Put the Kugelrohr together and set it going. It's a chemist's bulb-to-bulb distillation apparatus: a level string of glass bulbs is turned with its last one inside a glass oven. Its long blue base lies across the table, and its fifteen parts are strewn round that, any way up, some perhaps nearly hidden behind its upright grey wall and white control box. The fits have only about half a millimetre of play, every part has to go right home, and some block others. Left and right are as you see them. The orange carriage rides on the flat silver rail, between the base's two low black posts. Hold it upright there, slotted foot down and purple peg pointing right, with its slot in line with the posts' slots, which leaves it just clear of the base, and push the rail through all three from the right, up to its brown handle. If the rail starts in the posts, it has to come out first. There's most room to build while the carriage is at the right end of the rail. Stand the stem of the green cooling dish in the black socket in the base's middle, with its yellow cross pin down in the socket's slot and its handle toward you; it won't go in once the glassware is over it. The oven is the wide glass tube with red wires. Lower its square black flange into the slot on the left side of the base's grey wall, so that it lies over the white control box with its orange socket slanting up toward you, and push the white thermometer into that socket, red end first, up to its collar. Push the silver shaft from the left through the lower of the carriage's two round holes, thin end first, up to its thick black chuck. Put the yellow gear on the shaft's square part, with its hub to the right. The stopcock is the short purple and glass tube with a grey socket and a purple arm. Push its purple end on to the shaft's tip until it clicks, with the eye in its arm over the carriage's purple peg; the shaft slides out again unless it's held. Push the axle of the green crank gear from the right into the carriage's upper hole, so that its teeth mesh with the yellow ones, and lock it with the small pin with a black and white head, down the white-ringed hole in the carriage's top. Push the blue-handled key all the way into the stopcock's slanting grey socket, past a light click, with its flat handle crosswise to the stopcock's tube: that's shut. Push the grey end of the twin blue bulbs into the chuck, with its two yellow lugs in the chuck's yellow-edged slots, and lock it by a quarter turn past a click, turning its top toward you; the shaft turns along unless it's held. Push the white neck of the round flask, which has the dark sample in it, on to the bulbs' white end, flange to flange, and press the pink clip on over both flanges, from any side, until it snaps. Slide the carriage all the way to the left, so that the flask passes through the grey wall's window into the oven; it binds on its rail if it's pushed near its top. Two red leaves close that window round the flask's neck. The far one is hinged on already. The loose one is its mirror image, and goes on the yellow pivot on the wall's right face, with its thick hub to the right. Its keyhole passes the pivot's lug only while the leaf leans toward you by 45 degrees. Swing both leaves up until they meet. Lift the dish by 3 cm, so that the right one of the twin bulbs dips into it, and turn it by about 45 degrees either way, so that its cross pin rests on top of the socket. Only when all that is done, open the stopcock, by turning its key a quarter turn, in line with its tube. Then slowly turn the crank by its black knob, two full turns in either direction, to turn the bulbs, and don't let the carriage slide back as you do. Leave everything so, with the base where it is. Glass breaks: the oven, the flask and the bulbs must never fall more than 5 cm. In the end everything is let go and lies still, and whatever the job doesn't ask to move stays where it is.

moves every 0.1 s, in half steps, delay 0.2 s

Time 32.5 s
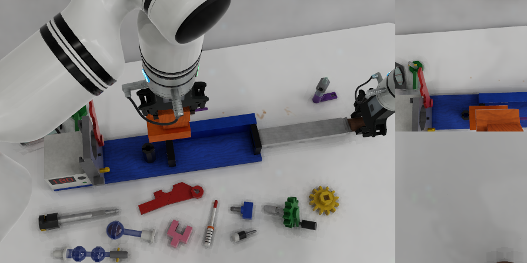C563 R578689348497599517515517403026e586593284 L492638328497597525599500514044e455572278

R484498500
R484500500
R484500500
R484500500
R484500500
R484498500
R484498500
R484500500
R484500500
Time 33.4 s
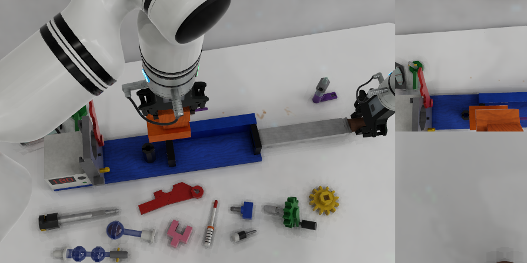C563 R578689348495599516515517403026e586592284 L492638328497597525599500514044e455572278

R488500500
R492500501
R496500499
R500500500500500500490
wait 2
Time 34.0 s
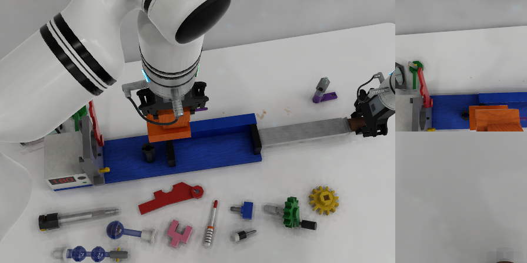C563 R578689348495599516515517403026e586592284 L492638328497597525599500514044e455572278

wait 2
R496502499497498504490
R492504497495496505490
R492502497
R492500499
R486500498
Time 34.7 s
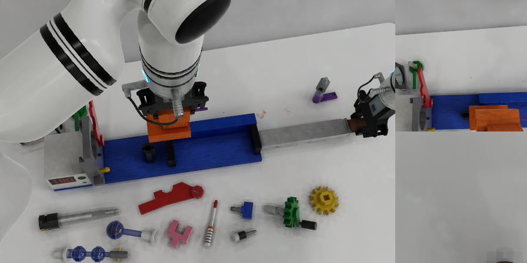C563 R578689348494599515516515403026e584590286 L492638328497597525599500514044e455572278

R482500497
R482502497
R476502496
R470502495
